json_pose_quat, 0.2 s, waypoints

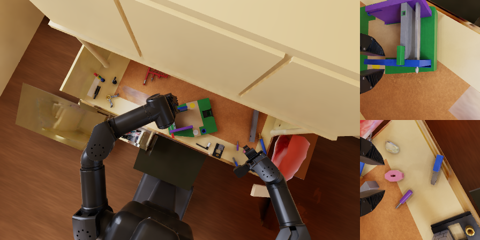R 510 -358 71, 23 -12 -97, 48 88 1, 43. L 577 129 135, 15 -22 -96, 81 59 -1, 23. Camera 413 46 1126, 11 4 -99, 38 -93 0
{"right": {"position": [0.510, -0.358, 0.071], "rotation": [0.127, 0.245, 0.961, -0.028], "gripper": 0.043}, "left": {"position": [0.577, 0.129, 0.135], "rotation": [0.117, 0.451, 0.883, -0.063], "gripper": 0.023}}

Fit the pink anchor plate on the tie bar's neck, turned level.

{"right": {"position": [0.510, -0.361, 0.067], "rotation": [0.128, 0.244, 0.961, -0.031], "gripper": 0.044}}
